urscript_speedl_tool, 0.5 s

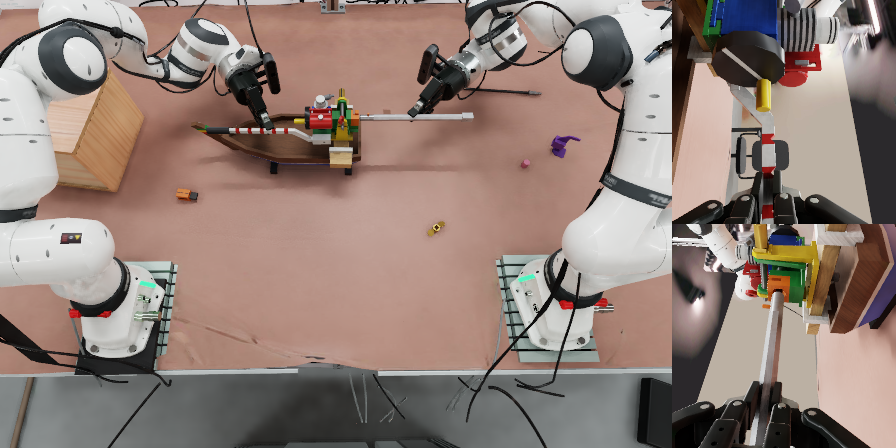R 195 860 646, -71 0 -70, 1 100 0, 16. L -168 849 600, 48 -2 -88, 1 -100 2, 12. Camera 1027, 0 93 37, 100 0 0

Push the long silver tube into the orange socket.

speedl(in_tool([0.008, 0.001, 0.008, 0.00, 0.00, 0.00]), a=5) # right
rq_move(255) # right
speedl(in_tool([0.000, 0.001, 0.000, 0.00, 0.00, 0.00]), a=5) # left
rq_move(255) # left
